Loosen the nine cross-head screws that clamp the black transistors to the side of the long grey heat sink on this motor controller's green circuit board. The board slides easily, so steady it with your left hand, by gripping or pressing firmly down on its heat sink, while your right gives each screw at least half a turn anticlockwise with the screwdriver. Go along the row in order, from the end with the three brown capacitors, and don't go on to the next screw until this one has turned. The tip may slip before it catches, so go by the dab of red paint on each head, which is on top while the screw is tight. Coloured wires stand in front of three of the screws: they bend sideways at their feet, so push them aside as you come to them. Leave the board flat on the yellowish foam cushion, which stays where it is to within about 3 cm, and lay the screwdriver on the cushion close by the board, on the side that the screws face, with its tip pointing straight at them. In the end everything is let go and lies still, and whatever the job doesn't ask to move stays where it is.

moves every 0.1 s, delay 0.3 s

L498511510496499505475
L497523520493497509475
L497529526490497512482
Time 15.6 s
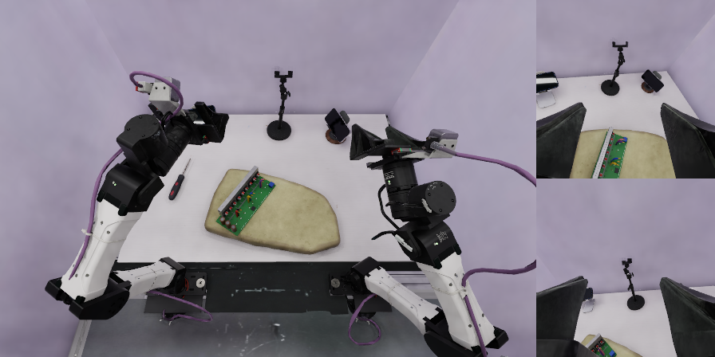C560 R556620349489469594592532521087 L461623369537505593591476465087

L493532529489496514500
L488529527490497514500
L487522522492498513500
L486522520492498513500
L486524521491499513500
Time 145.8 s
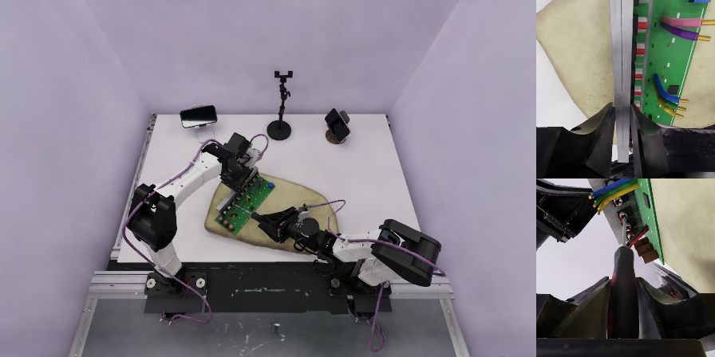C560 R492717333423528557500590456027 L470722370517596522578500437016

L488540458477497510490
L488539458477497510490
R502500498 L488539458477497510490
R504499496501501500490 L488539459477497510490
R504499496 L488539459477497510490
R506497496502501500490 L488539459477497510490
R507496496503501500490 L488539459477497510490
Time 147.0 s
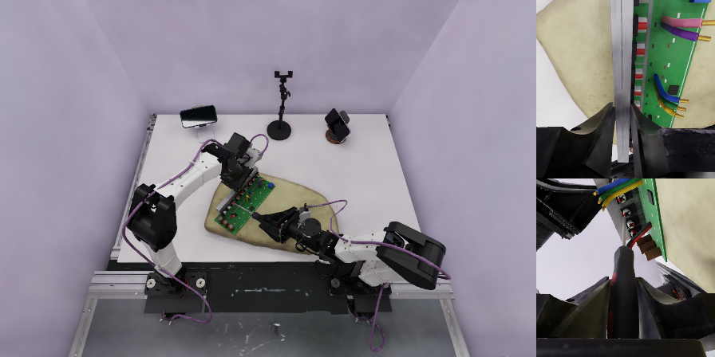C560 R494714332422525557498590457027 L470722370517596522578501437017

R509497495511498494490 L489539459477497510490
R508500496509499494490 L488539459477497510490
R509502495508499495490 L488540458477497510490
R509506494506499495490 L488540458477497510490
R511508494505499495490 L488539459477497510490
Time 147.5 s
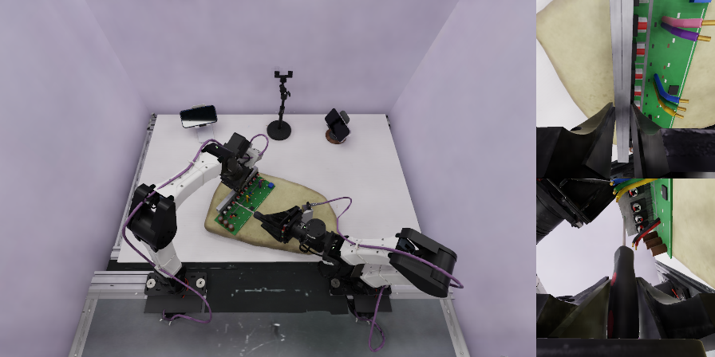C560 R496710331421522558501594466027 L470722370517596522578501437017

R511506494506499495490 L488539459477497510490
R511504494506499496490 L488539459477497510490
R511505493506499495490 L488539459477497510490
R511506493505499495490 L488539459477497510490
R511506493505499495490 L488539458477497510490
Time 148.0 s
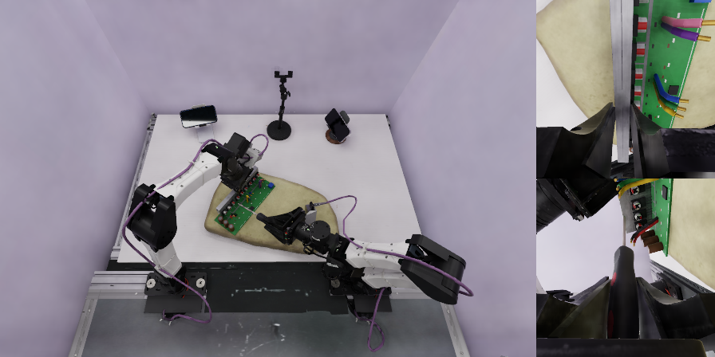C560 R498711329421522558505595471027 L470722370517596522578501437017

R511508494505499495490 L488540458477497510490
R511509494505499495490 L488539458477497510490
R511509494505499494490 L488539459477497510490
R510508493505499495490 L488539459477497510490
R509507493505499495490 L488539459477497510490
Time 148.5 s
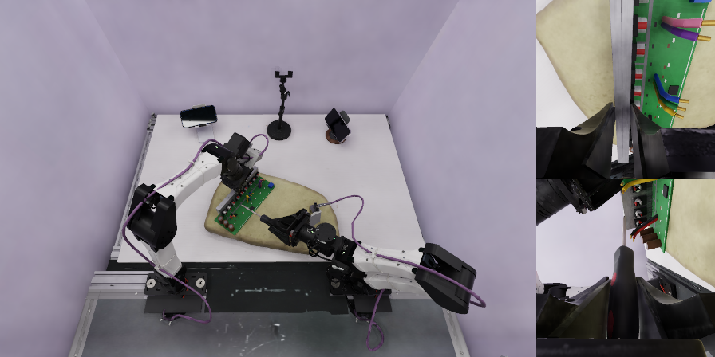C560 R502710327421521558507597475027 L470722370517596522578500437017

R507509495519495484490 L488539459477497510490
R505511498533492473490 L488539459477497510490
R504510499546489465490 L488539459477497510490
R501506500553487461490 L488539458477497510490
R500500502558486460490 L488540458477497510490
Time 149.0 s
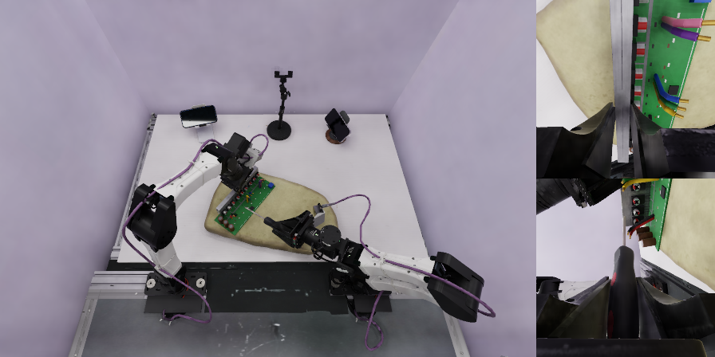C560 R505712325421521558518598488027 L470722370517596522578500437017

R499496503560485460490 L488539458477497510490
R500496504561486459490 L488539459477497510490
R501496506561486459490 L489539459477497510490
R503495509553489466490 L489539459477497510490
R505494513544492473490 L488539459477497510490
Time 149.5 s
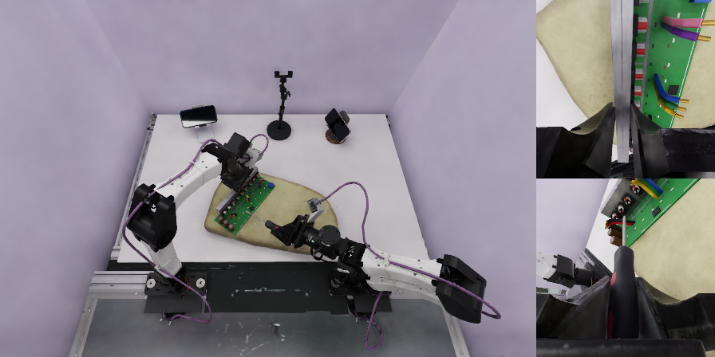C560 R506715325421523556554569548027 L470722370517596522578500437017

R502494514531496482490 L488540458477497510490
R497492512521497489490 L488540458477497510490
R493491512514499494490 L488539459477497510490
R490489511511499497490 L488539459477497510490
R488485511510499500490 L489539459477497510490
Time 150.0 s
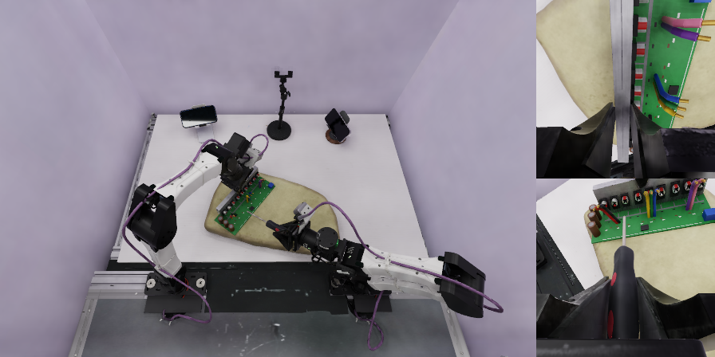C560 R508717327421524556561520577027 L470722370517596522578500437017

R486483511509499502490 L488539458477497510490
R486482511509499502490 L488539458477497510490
R485482511509499503490 L488540458477497510490
R486482511509499503490 L488539459477497510490
R486483511508499503490 L489539459477497510490
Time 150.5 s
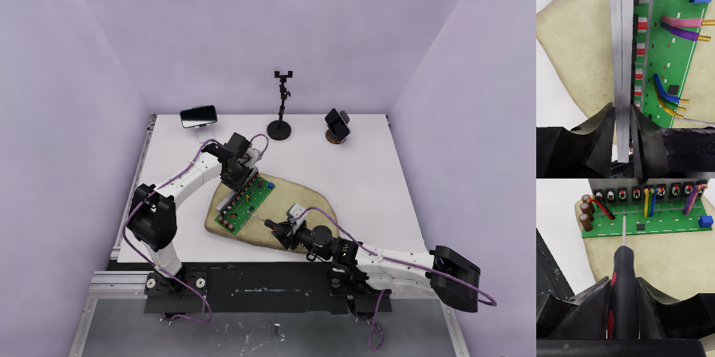C560 R506719329422527556560510579027 L470722370517596522578500437017

R486482511508499503490 L488539459477497510490
R486482512508499503490 L488539459477497510490
R486483511508499503490 L488540458477497510490
R487484507507499503490 L488539458477497510490
R487484502506500504490 L488539458477497510490
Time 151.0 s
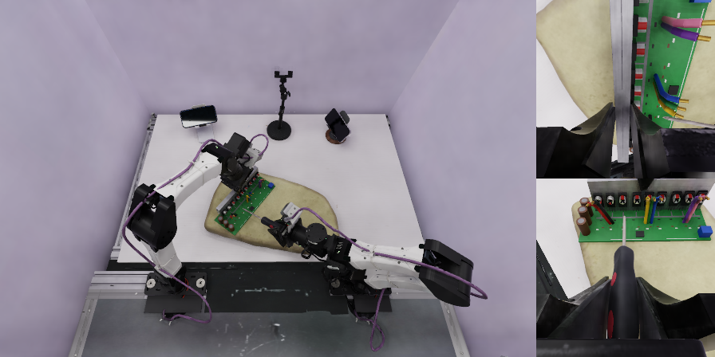C560 R503718332422527556560505580027 L470722370517596522578500437017

R487483499506500504490 L488539459477497510490
R487484497505500505490 L488539459477497510490
R487485496505500504490 L488539459477497510490
R488485497505501504490 L488539459477497510490
R488485497504502504490 L488539459477497510490
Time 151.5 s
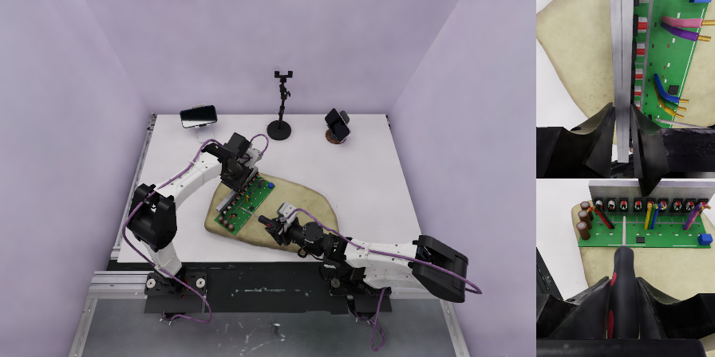C560 R500718331421526556559502581027 L470722370517596522578500437017

R489485498504502505490 L488539459477497510490
R489486498504502505490 L488539458477497510490
R490487498503502505490 L488539458477497510490
R489487497503502505490 L488539459477497510490
R489486497503502505490 L488539459477497510490
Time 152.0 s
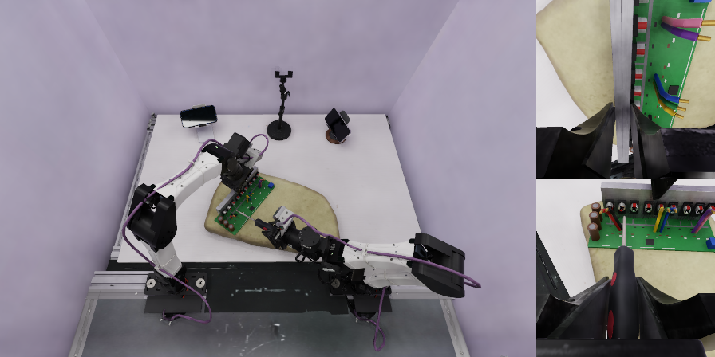C560 R498717329421526556558501582027 L470722370517596522578500437017

R488485497503502505490 L488539459477497510490
R488485496502503505490 L488539458477497510490
R488486496502503505490 L488539458477497510490
R489487496502503505490 L488539459477497510490
R492488500499502507490 L488539459477497510490
